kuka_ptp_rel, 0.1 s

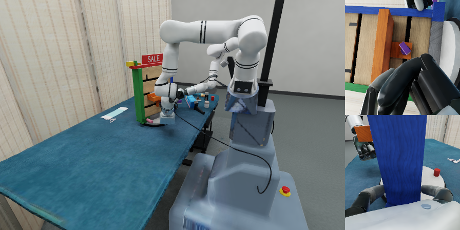R joints 49 -94 -7 -76 -51 64 41, 443 -136 87, 16 95 -25, 98 -18 -5, 61, tips -4 85 134, -14 136 153, -15 87 76, -34 79 72, -51 80 66. L joints -81 -83 28 -85 83 37 178, 405 58 112, 69 -71 14, 5 -14 -99, 26, tips 2 93 122, 21 120 149, 21 87 84, 37 78 73, 54 80 67. Camera 1 906 486, 34 -85 -40, -93 -37 -1

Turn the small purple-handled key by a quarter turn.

R: GRIP(55.6)
L: PTP_REL {A1 -2.56, A2 0.45, A3 0.30, A4 -1.55, A5 -4.24, A6 -2.57, A7 4.39}
L: GRIP(36.0)
L: SET_thumb({thumb_x 0.2, thumb_y -0.6, thumb_z 1.0})
L: SET_index({index_x -0.1, index_y 1.2, index_z 0.3})
